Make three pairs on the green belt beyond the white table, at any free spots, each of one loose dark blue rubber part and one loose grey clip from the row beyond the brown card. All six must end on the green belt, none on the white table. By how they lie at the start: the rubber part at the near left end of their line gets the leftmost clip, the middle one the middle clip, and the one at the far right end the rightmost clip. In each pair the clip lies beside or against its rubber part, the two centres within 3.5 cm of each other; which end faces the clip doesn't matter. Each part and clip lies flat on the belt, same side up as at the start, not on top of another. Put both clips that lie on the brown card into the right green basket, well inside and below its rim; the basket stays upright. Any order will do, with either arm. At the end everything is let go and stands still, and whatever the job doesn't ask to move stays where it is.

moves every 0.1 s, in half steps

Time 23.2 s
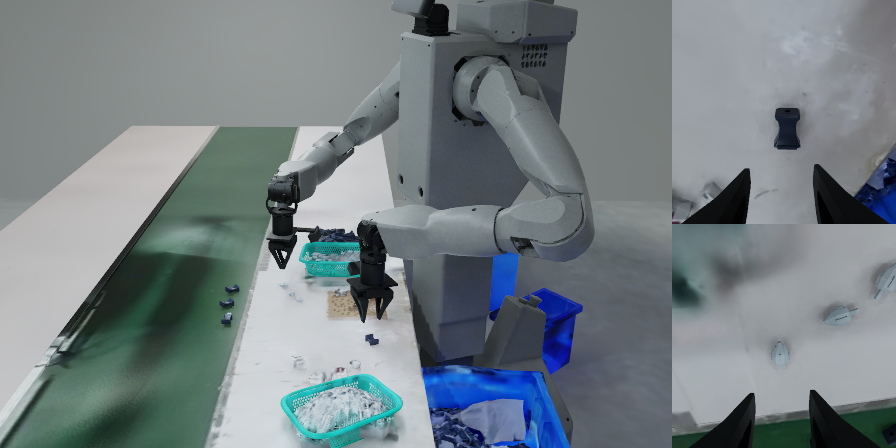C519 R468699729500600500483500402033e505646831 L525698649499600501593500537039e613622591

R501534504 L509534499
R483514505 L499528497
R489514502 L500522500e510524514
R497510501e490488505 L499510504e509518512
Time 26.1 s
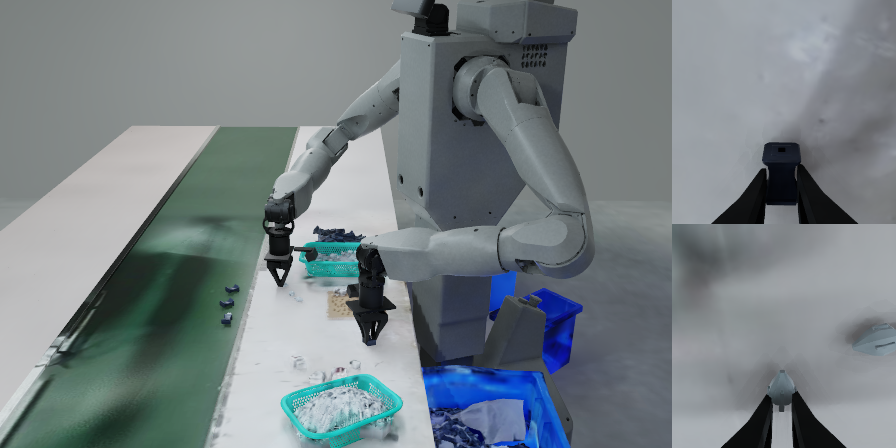C519 R464712730499600500487500401012e501642831 L524712647499600499593502536019e617633598

L505502504
L505502504
L504502506
L505502504
R500490500 L503484503
R502482501 L503468503503502499500
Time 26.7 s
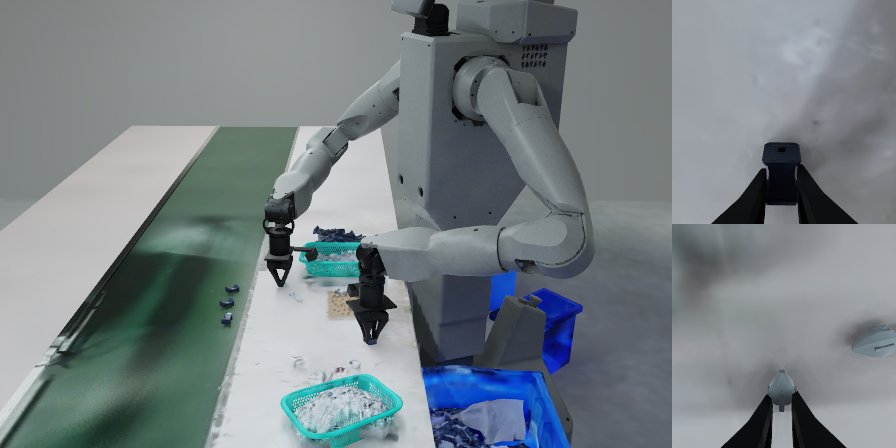C519 R464712730500600499487499401012e501642831 L524711648500600500593501536019e617633598

R497462501502508501500 L476448502500516500500
R496444501502518501500 L440436489496526505500
R484436496499524502500 L401438481495532509500e438510501
R472438496497526501500e475474504 L386450480496530511500e430522511
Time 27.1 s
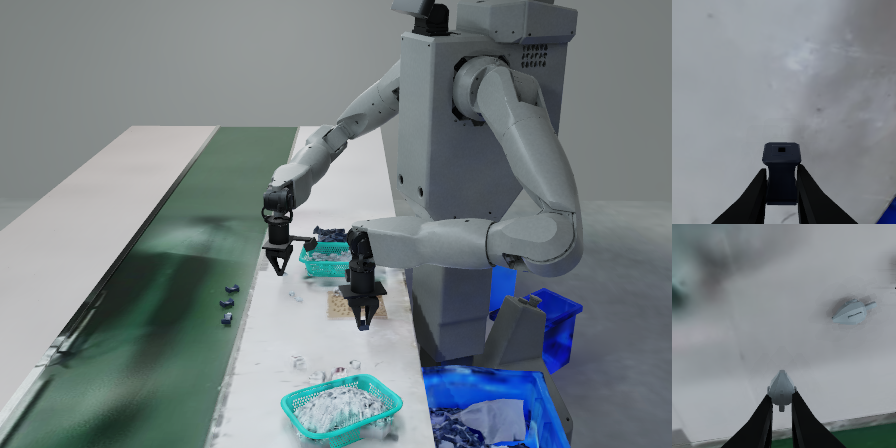C519 R464704730500600500478501403012e500641831 L520703649503600501598497521019e611632597

R456452499499528502500e471472498 L386474497499530508500
R442458500501528503500 L396488505501534503500
R437470496499528502500 L377486498499536504500
R435482498500528500500 L362480492499536508500
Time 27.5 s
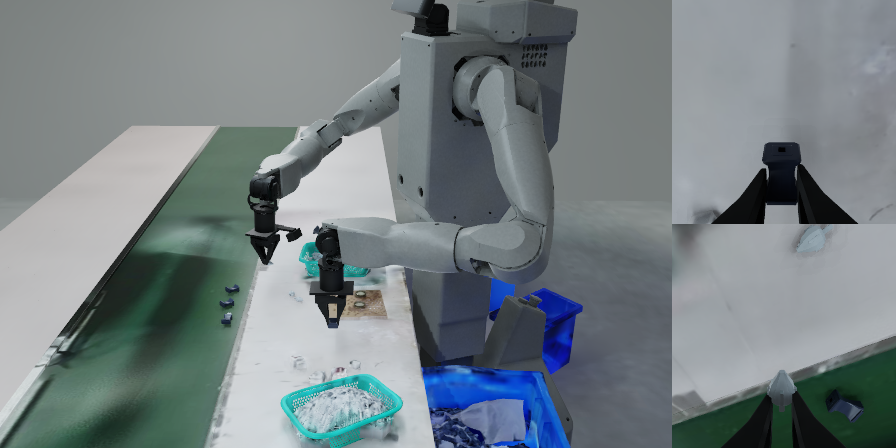C519 R454696730500600500459500409012e495637831 L502702651504600501600497496019e595638601

R438492494500528500500e474484478 L353480493499540508500
R439494493500528500500e470482476 L356484497498542506500e380492525
R433492492499528502500 L358486499499542504500e377486528
R428492493499528502500 L350484496501544504500e375480533
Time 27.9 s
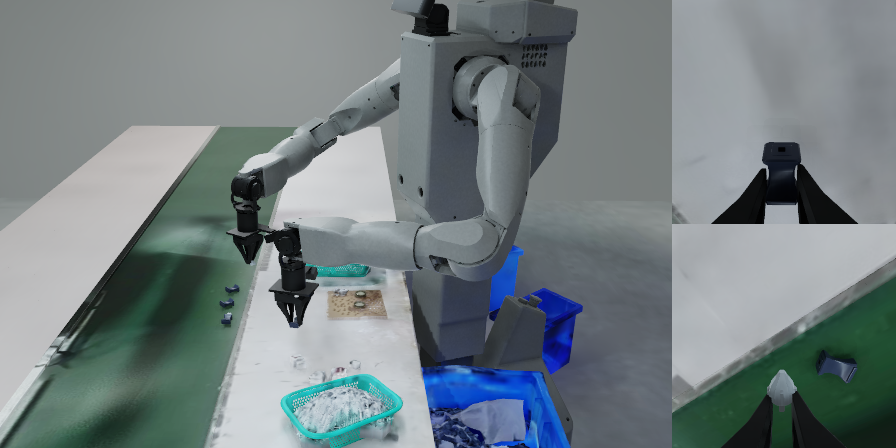C519 R441695730500600500440500420012e491635826 L476703651504600500593497464019e573638607

R435498491500528500500 L341480493500544506500e374480541
R441500491500526500500 L343474498499542508500
R445502493500524500500e475486474 L358478504500540506500
R445502493500524500500e475482474 L369484503501538504500
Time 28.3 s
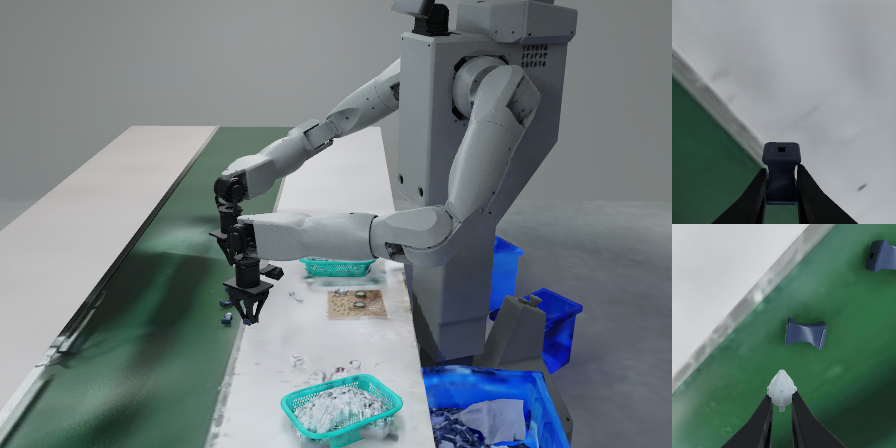C519 R431696729501600500427501431012e488634820 L449701652502600500578499437019e551635617

R453500496499520502500 L380490501501534504500
R464502493499516502500 L389492500501532504500
R486522497500508500500 L415494499501524504500
R498536495 L437496498499516502500
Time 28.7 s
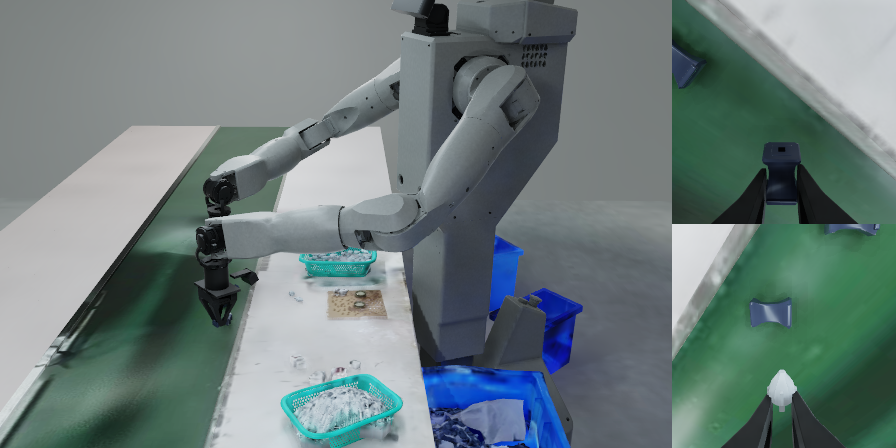C519 R424697728499600499421499439012e486633817 L432702653501600501563500423019e536631627

R503542499e500504494 L465508498499508502500
R506540502e499502496 L484524490
R502526501 L497524490
R494512498 L500520487e499496496
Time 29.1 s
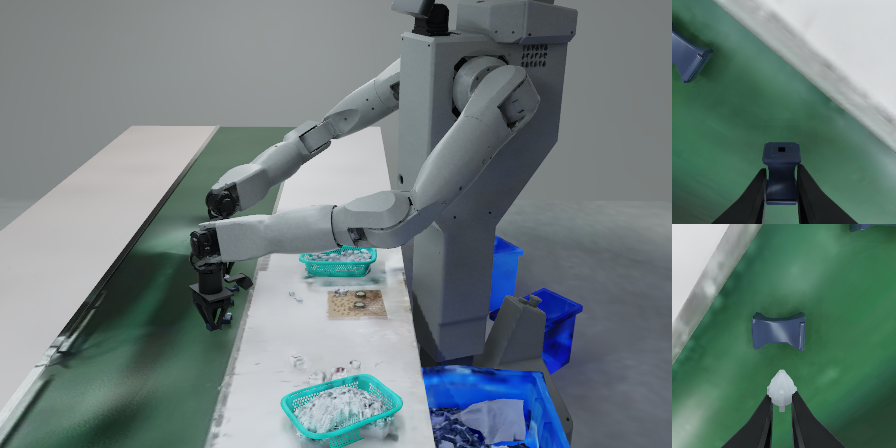C519 R425705729500600501421501439012e487635817 L429707654501600500561499421019e533631631

R495504496 L497506490e498492493
L491494488
L485482488501496504500
L488486487
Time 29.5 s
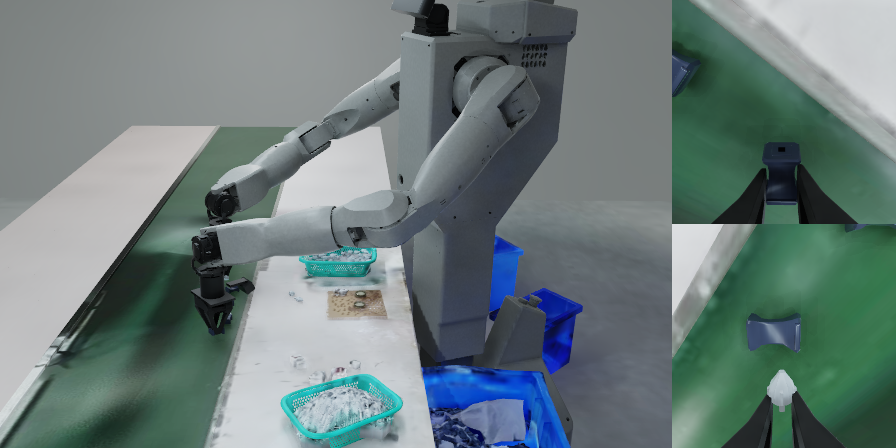C519 R425706729500600500421501439012e486635816 L430708654502600499561498421019e533631630

L491490488
L493490491
L495492492
L496496492
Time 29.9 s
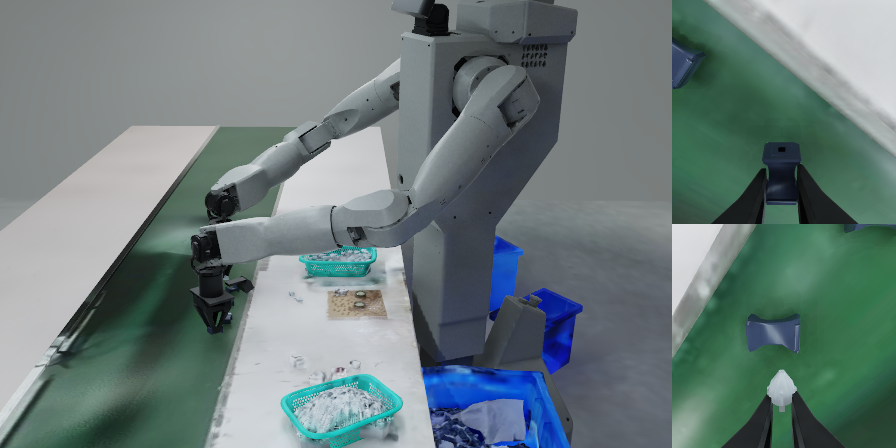C519 R425706729500600500421500439012e486635816 L429707653501600500561499421019e533631630

L498498495
hold
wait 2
R502512505 L500508500
R505524510 L500516500
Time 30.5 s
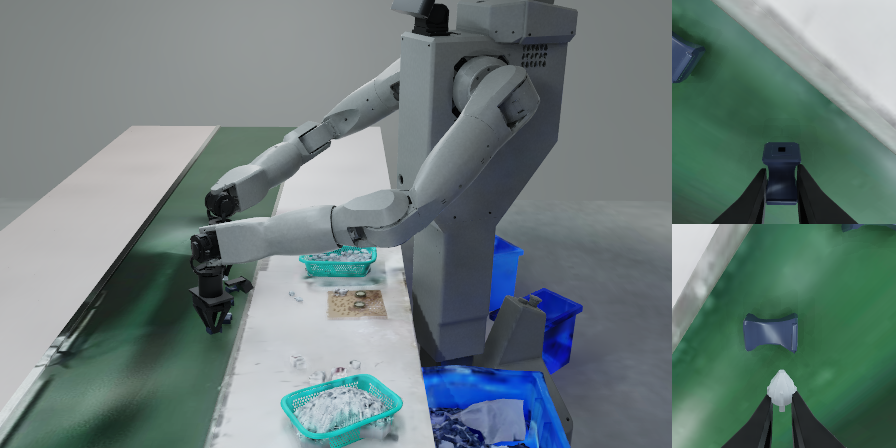C519 R424706728500600500421500439012e487635816 L429708653500600500562500421019e533630630

R505530510 L500522500
R507534509 L502524501
R507528505 L502518507
R504518499 L505516510
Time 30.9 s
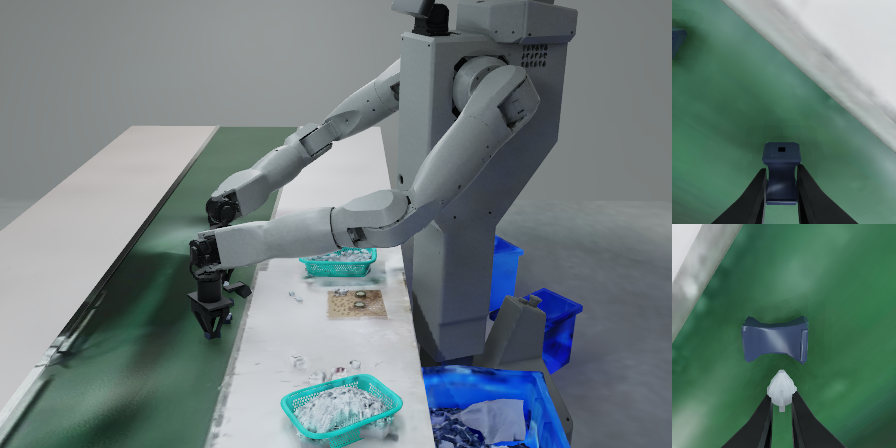C519 R425711730500600500421500439012e488636816 L428710651500600500563500422019e532631631

R503510499500500500523 L504512508501502498522
R502508501500500500523 L502510505501502498522
R504506501500500500516 L502508505500502500515e497492497
R502504501 L502506507e497492497
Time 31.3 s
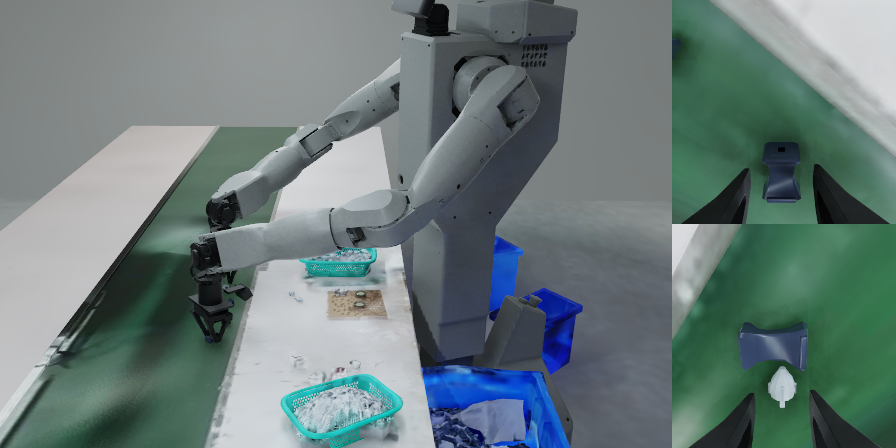C519 R425712730500600499421500439034e488637816 L429712652500600500562500421039e532631631

R502504501
L497494501
hold
hold
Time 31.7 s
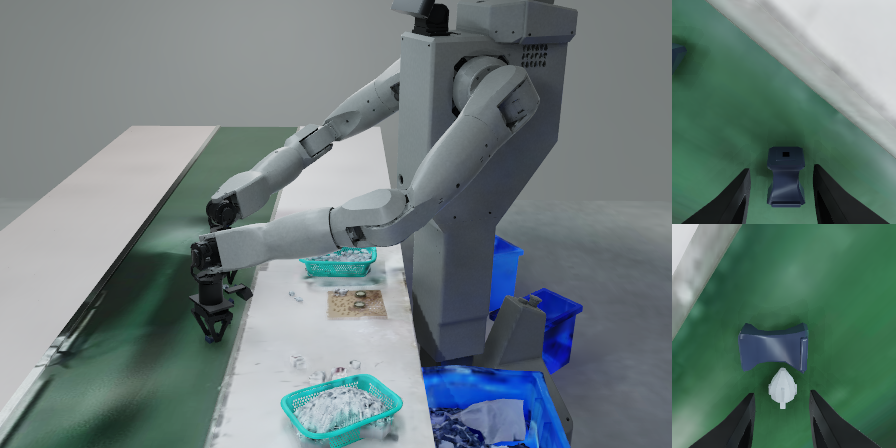C519 R425712729500600499421500439034e488637816 L429712653500600500562500421039e532630631

hold
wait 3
R498484506 L501482498
R495470509 L501462498
R498434512502492501500 L522434499502504501493
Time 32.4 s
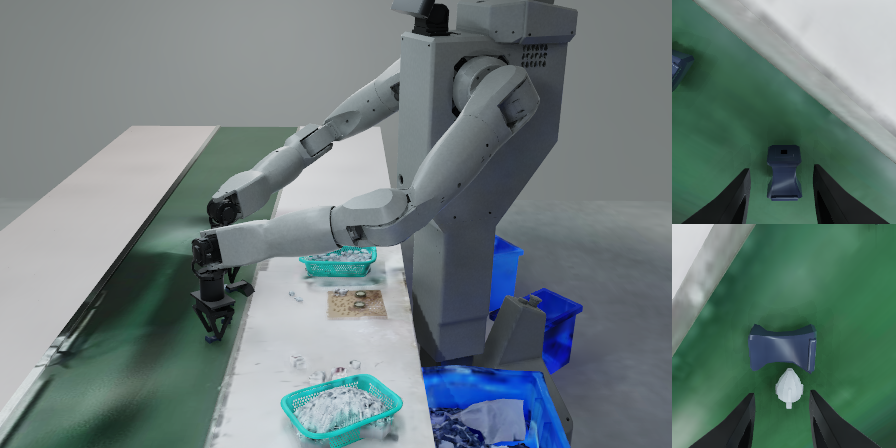C519 R426710730501600501422501438034e488636817 L430708653501600500561499421038e534630628

R502402513500486500500 L539416499504506501493
R528402493499484504500 L567434497504508501500
R558422476499484504500 L584460490502506501500
R591456461500482500500 L600484494502506501500
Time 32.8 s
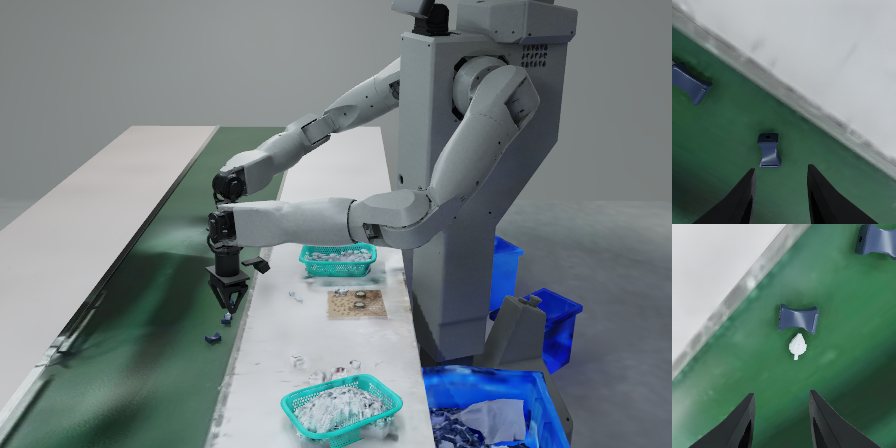C519 R432693729499600500429499430034e486631822 L441694654498600502557502418032e543627616

R607484452499480497500 L612502502501508498500
R608494450498482499500e498498499 L618506505501508496500
R603496450500482500500e495496492 L618504505503508497500
R599496451500482500500 L620504503503508499500
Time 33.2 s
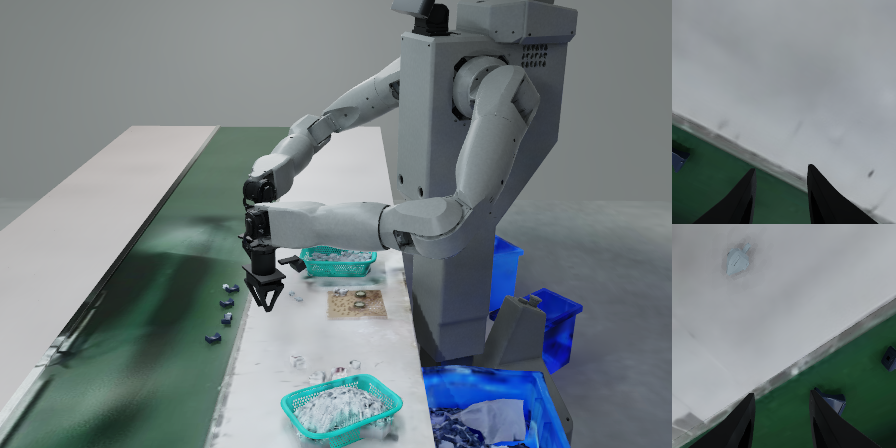C519 R452695721501600501437501422034e487631823 L460694656500600503553503415032e557627606

R590488446497482501500 L623506500502508501500
R593492444497482501500 L626508503503508499500
R602500448501482498500e488502468 L628506504503508499500
R577506458500486500500e487496472 L626506503503508499500
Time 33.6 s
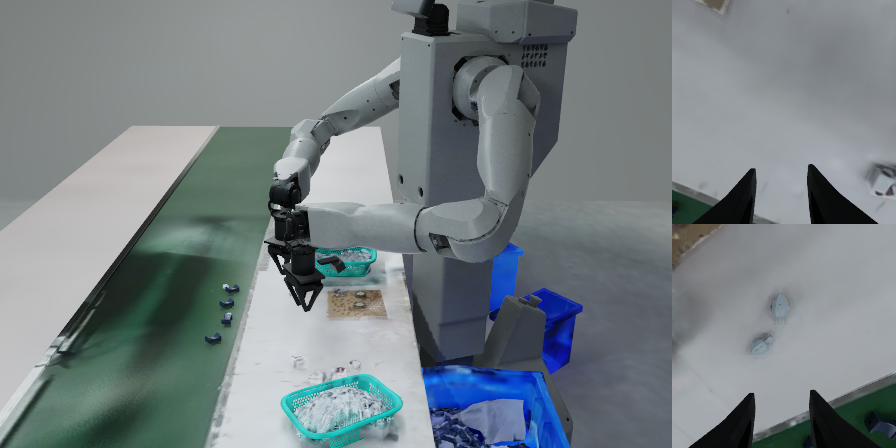C519 R470694711500600501447501415034e486634818 L483694657500600505548504412032e574625597

R550506469500490500500 L628504506504508499500
R511510481 L628504504503508499500
R502528494 L630504505503508499500
R499538504 L616504504503508499500e593478479
